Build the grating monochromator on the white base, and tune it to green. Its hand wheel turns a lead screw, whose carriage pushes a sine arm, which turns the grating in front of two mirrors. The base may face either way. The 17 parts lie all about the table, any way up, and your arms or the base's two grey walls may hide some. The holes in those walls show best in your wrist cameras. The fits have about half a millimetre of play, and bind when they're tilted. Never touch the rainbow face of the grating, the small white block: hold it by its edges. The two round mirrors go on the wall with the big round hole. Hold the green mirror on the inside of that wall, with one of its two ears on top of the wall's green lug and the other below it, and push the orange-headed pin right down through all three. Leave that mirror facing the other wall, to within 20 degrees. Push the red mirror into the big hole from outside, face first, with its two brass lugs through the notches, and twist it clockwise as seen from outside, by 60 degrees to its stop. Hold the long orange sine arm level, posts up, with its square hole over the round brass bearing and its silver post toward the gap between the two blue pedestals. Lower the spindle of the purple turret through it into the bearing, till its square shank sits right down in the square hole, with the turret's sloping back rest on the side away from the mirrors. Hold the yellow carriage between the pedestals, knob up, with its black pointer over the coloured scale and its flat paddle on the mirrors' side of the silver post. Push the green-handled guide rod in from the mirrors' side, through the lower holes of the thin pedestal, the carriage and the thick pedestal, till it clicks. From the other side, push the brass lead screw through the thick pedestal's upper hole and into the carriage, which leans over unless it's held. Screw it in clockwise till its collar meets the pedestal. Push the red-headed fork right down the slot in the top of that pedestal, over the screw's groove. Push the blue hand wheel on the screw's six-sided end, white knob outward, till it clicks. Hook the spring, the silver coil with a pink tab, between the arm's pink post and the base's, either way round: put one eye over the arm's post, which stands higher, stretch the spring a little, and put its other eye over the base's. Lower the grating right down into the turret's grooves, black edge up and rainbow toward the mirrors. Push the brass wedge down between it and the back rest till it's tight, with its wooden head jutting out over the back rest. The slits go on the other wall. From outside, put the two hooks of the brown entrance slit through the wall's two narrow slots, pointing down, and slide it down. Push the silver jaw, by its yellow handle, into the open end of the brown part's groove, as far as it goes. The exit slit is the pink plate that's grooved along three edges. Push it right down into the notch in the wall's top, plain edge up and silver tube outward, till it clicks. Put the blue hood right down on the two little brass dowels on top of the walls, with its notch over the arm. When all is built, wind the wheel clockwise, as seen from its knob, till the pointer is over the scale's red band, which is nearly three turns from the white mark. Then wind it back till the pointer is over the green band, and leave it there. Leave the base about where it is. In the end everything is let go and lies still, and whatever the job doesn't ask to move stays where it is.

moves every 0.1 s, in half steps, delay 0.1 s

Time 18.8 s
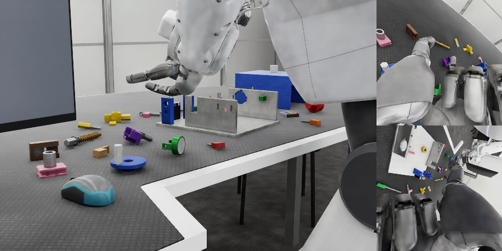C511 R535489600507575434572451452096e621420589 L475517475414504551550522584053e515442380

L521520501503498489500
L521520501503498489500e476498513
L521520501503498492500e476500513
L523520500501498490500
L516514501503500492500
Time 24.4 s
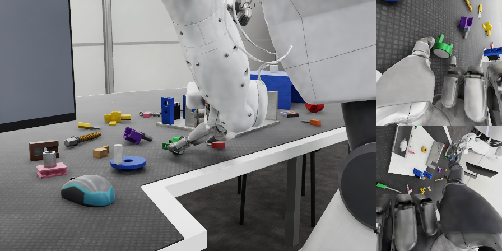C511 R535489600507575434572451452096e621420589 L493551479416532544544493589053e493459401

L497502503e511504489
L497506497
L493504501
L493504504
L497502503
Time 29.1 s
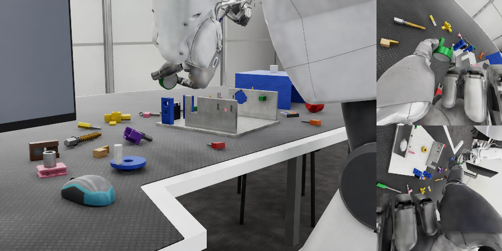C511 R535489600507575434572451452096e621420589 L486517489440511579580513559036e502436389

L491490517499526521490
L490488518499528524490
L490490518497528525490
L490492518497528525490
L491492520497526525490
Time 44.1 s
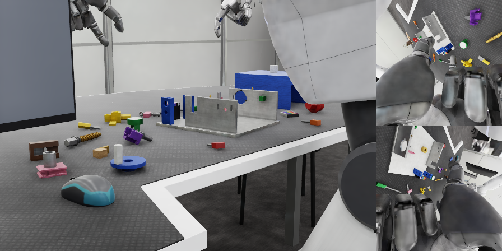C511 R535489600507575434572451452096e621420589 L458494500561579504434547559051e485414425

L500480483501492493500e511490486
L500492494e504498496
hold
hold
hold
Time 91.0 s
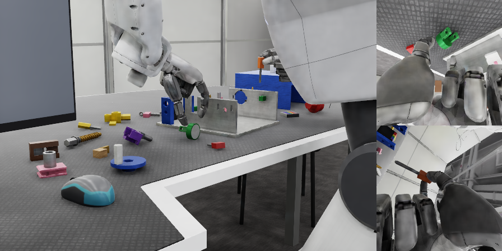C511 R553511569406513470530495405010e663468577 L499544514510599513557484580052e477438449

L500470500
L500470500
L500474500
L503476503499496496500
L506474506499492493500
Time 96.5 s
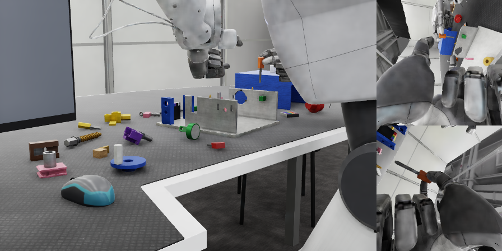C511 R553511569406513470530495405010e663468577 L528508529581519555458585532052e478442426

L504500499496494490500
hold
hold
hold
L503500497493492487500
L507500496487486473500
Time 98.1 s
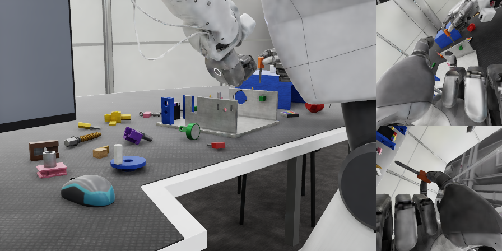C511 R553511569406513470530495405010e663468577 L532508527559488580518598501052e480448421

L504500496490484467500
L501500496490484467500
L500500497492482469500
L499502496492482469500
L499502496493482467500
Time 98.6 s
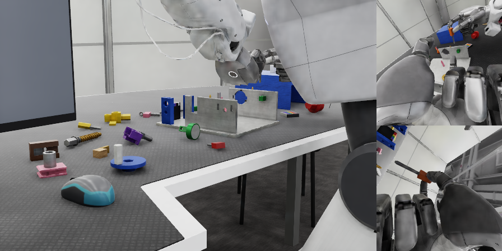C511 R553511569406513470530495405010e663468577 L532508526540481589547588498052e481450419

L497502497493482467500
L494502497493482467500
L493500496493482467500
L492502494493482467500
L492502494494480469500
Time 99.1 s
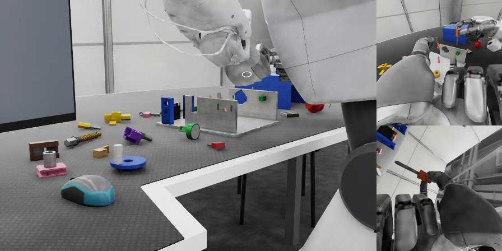C511 R553511569406513470530495405010e663468577 L530509525518478596572569502052e482452417

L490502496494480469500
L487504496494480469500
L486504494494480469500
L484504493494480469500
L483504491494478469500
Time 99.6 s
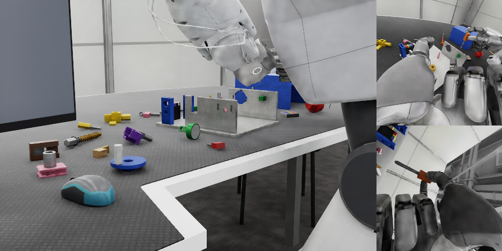C511 R553511569406513470530495405010e663468577 L527510523493482598588546515052e483454415

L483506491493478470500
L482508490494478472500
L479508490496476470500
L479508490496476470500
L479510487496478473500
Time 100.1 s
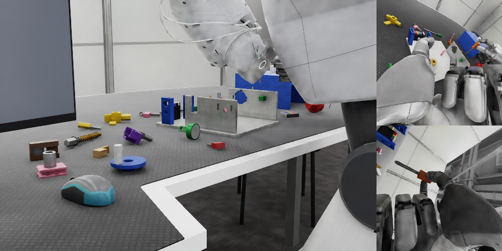C511 R553511569406513470530495405010e663468577 L521513520468493595592521532052e485455412

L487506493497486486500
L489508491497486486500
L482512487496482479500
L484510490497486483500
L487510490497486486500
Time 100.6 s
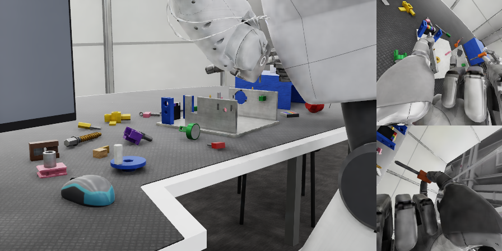C511 R553511569406513470530495405010e663468577 L517515517454503589588506546052e486455410

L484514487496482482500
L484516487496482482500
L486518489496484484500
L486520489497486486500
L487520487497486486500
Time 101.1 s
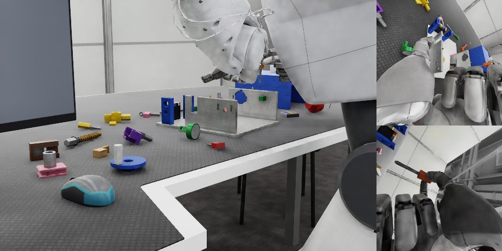C511 R553511569406513470530495405010e663468577 L514520514442514580580495559052e486456410

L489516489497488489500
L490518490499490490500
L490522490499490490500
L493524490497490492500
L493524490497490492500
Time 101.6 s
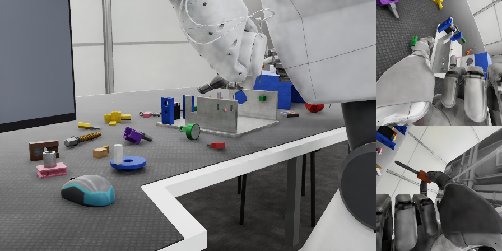C511 R553511569406513470530495405010e663468577 L511526511435523573572488568052e487458410

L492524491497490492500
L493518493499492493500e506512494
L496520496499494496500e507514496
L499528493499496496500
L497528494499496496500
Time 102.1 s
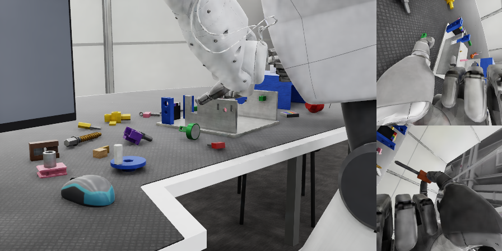C511 R553511569406513470530495405010e663468577 L509531509432528568567485573052e487460410

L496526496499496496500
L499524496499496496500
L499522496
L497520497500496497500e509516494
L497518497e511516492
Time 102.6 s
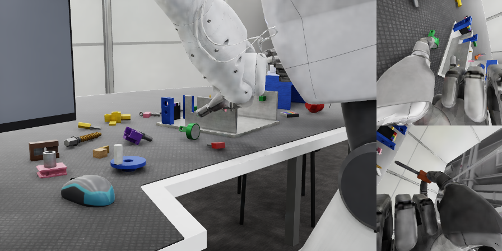C511 R553511569406513470530495405010e663468577 L508538508431530565564483575052e487463412

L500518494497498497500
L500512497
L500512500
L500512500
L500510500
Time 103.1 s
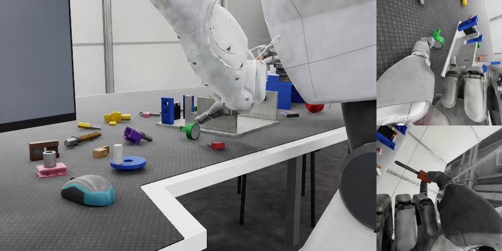C511 R553511569406513470530495405010e663468577 L508542507430532564562483577052e489466412

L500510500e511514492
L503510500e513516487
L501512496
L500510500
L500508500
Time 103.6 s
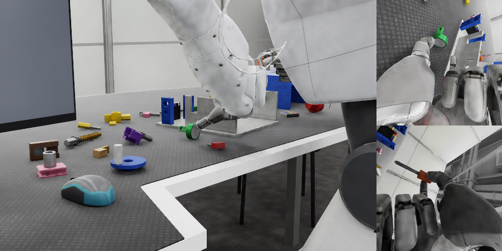C511 R553511569406513470530495405010e663468577 L508544507430532564562483577052e490468411

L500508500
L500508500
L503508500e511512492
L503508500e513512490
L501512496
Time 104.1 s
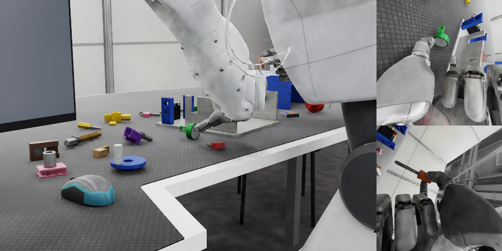C511 R553511569406513470530495405010e663468577 L508546507430532564562483576052e491470410

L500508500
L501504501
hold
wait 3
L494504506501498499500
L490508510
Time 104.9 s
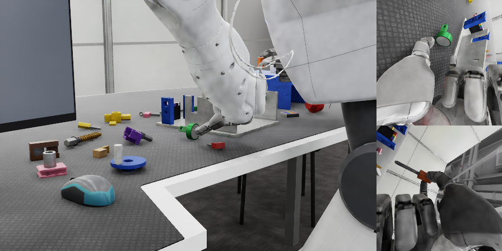C511 R553511569406513470530495405010e663468577 L508548507430532564562483577052e492471410

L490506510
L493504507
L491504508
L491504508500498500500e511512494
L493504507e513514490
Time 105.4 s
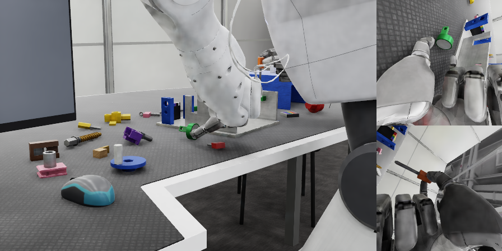C511 R553511569406513470530495405010e663468577 L505549509429532563561482577052e492473412

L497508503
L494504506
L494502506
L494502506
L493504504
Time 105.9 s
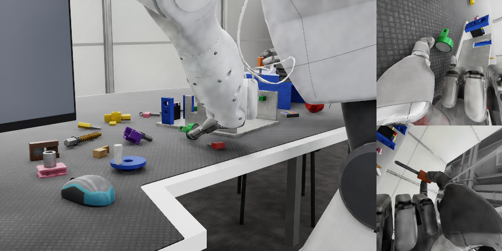C511 R553511569406513470530495405010e663468577 L504550511429532563561482577052e493475411

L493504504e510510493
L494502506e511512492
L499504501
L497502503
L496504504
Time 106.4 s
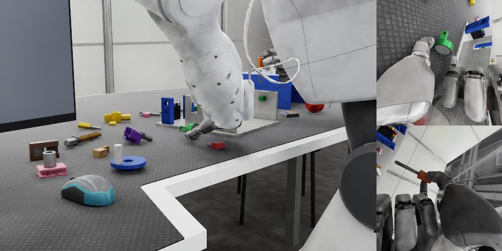C511 R553511569406513470530495405010e663468577 L503551512429532563561482577052e494476410

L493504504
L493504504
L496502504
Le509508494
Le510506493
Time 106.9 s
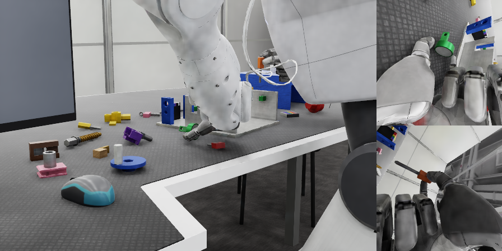C511 R553511569406513470530495405010e663468577 L501551513429532563561482577052e495477411

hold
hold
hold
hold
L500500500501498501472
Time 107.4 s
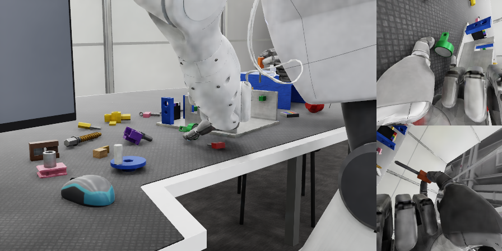C511 R553511569406513470530495405010e663468577 L501552513429532563561482577052e496477410

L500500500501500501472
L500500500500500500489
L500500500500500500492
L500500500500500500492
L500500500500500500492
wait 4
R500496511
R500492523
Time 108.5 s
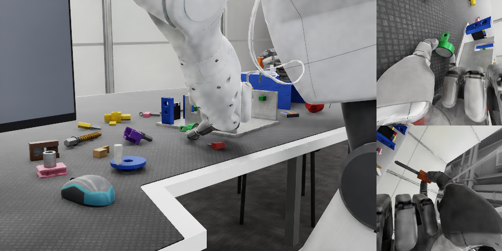C511 R553511569406513469530495405010e664468577 L502552513429532563561482578037e496477410

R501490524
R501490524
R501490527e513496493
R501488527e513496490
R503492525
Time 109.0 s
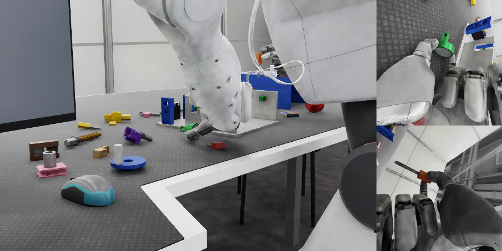C511 R553508575406512469530495405010e665466577 L502552513429532563561482578037e496477410

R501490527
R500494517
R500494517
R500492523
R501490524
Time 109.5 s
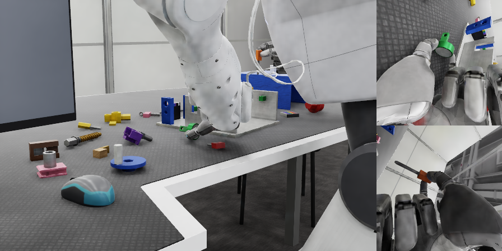C511 R553506581406513469530495405010e666464577 L502552513429532563561482578037e496477410

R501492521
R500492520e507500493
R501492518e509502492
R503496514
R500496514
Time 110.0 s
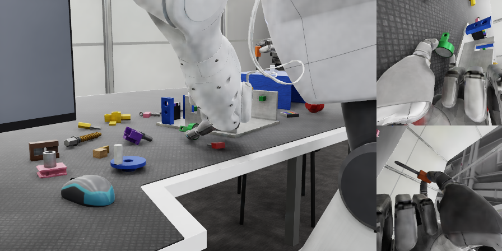C511 R553503586406513469530495405010e667462576 L502552513429532563561482578037e496477410

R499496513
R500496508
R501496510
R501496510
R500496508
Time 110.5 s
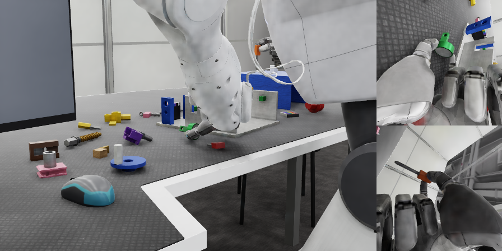C511 R553503589406513469530494405010e667462576 L502552513429532563561482578037e496477410

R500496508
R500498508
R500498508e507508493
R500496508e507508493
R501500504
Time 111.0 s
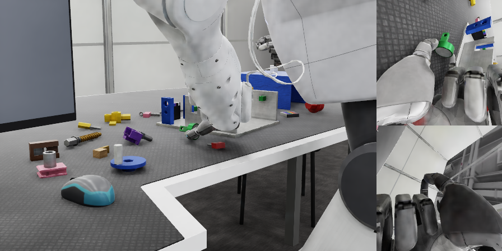C511 R553502591406513469530495405000e668462576 L502552513429532563561482578037e496477410

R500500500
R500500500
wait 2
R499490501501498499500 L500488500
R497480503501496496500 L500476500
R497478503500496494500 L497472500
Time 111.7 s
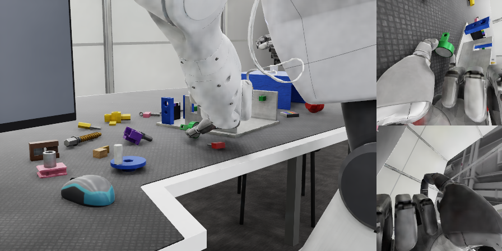C511 R553500591406514469531495405000e668461576 L502550513429532563561482577037e495477409

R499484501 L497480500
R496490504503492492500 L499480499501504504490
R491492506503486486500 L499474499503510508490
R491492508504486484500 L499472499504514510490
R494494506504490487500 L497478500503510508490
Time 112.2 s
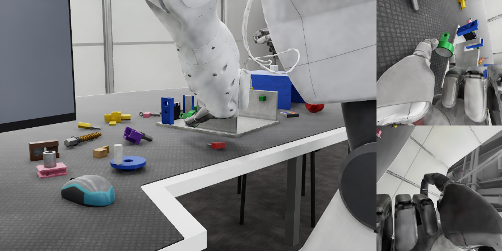C511 R551497592410522461538493408000e669455577 L501543513431528567565484574037e494472407

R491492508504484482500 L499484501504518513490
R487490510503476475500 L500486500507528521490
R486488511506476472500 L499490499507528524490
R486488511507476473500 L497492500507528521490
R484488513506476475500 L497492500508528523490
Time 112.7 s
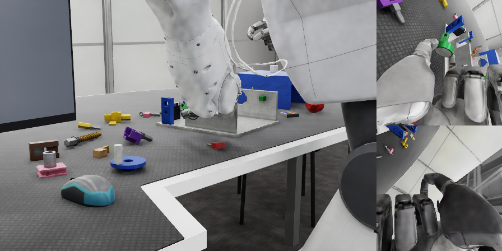C511 R547495594426542447552487416000e668453578 L501539513444514581581492558037e493469406

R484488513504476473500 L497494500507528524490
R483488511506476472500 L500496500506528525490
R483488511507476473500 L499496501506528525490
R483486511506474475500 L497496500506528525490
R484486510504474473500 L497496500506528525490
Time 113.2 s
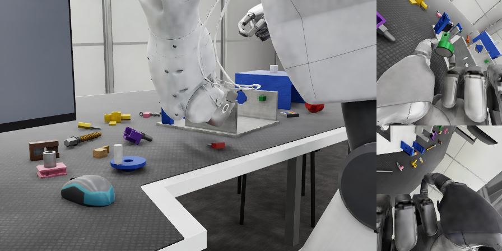C511 R542493597454561436566475429000e660463581 L500538514466497594594510534037e492467407

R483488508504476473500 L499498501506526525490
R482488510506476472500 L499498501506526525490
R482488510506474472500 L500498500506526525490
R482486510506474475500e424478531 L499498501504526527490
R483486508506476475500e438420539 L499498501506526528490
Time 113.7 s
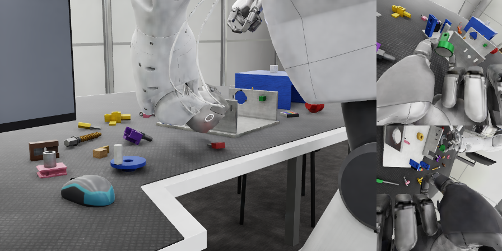C511 R537491599488573432572460444000e641468588 L500537514493488599594533511037e490465409

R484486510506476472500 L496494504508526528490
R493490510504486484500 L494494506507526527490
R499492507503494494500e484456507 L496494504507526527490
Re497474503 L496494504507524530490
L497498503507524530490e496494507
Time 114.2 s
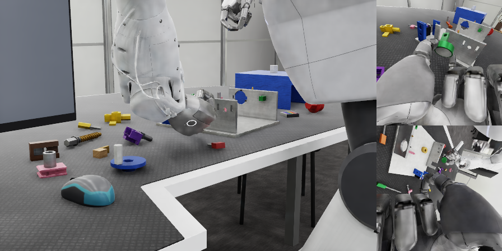C511 R535490600507575434572451452000e631452594 L500536514520484597582556492037e483458418

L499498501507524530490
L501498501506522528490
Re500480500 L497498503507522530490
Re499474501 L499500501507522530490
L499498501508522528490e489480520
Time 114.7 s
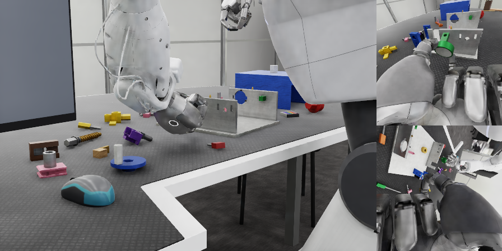C511 R535490600507575434573451452000e631449594 L500536515545488589560577480037e482456420

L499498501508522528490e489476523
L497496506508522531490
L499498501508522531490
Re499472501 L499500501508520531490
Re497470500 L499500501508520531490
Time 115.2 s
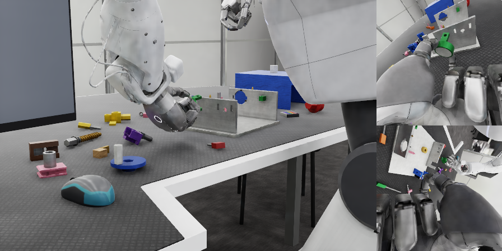C511 R535490600507575434572451452000e631448594 L500535515564497577531592477037e480452424

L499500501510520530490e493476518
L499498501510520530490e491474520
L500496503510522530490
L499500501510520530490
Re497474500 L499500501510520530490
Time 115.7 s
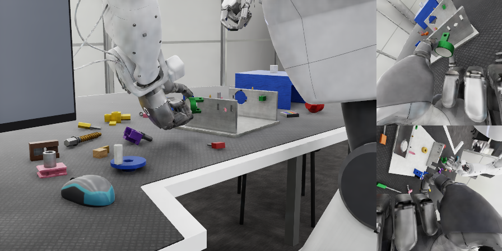C511 R535490600507575434572451452000e631445594 L500535515577511563500599483037e479447427

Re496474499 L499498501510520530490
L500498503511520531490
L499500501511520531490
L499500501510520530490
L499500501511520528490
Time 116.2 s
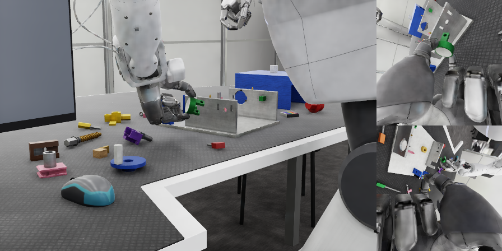C511 R535489600507575434573451452000e630442594 L501536515582529549469595495037e478445427

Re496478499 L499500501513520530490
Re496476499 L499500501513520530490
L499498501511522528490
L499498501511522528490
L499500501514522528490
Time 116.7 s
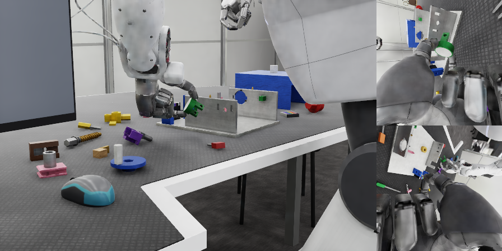C511 R534489600507575434573451452000e630439594 L501536515580547537445582514037e478443427

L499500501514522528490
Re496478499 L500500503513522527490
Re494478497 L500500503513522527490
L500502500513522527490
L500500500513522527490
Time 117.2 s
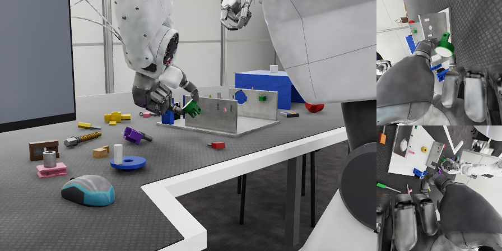C511 R535489600507575434573451452000e629437594 L500537515572563528431563536037e478441428

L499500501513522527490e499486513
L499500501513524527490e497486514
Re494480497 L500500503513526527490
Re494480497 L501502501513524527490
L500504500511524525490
